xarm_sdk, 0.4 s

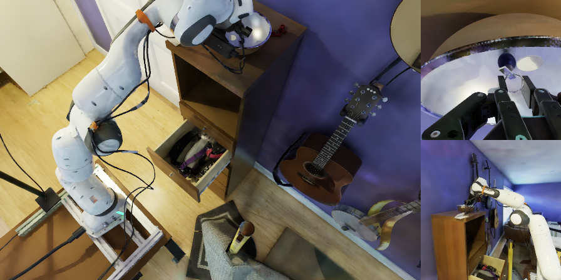R 737 -103 658, 62 4 -79, -6 100 0, 22. Camera 108 -554 1327, 33 31 -89, 69 -72 0
arm.set_servo_cartesian([737.5, -102.5, 658.0, 179.9, 38.1, -176.7])
arm.set_gripper_position(220)

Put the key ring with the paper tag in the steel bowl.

arm.set_servo_cartesian([748.3, -97.9, 651.3, 180.1, 38.2, -175.9])
arm.set_gripper_position(5)
